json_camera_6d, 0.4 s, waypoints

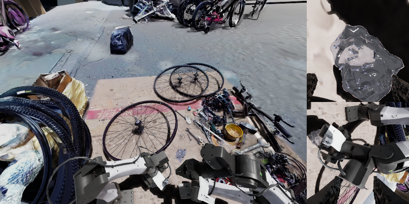R 116 297 527, -72 42 55, -69 -51 -52, 43. L 19 444 757, 22 69 69, -72 59 -36, 93. Camera 894, -2 -69 -72
{"right": {"position": [0.116, 0.297, 0.527], "rotation": [-0.064, 0.754, -0.654, -0.692, -0.505, -0.515], "gripper": 0.043}, "left": {"position": [0.019, 0.444, 0.757], "rotation": [0.660, 0.420, -0.623, -0.719, 0.593, -0.362], "gripper": 0.093}}

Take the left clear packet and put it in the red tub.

{"right": {"position": [0.116, 0.297, 0.527], "rotation": [-0.064, 0.754, -0.654, -0.692, -0.505, -0.515], "gripper": 0.044}, "left": {"position": [0.011, 0.449, 0.757], "rotation": [0.657, 0.430, -0.619, -0.730, 0.568, -0.380], "gripper": 0.094}}
